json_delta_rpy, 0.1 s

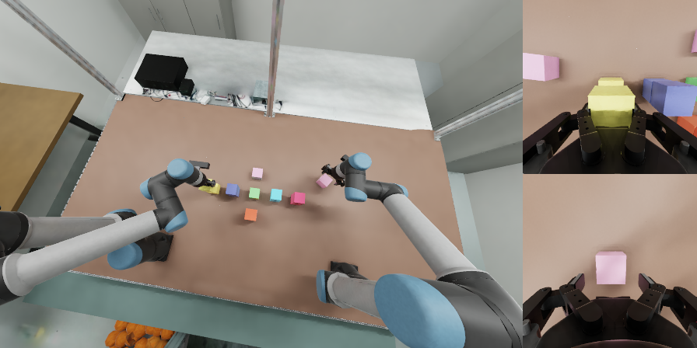R 523 -398 106, 0 0 -100, -60 -80 -1, 85. L 372 287 151, 0 0 -100, 2 -100 0, 51. Camera 250 -34 959, 27 4 -96, 15 -99 0

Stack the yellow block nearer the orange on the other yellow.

{"right": {"position": {"x": 0.1, "y": -0.1, "z": -5.0}}, "left": {"grip": 0.13}}
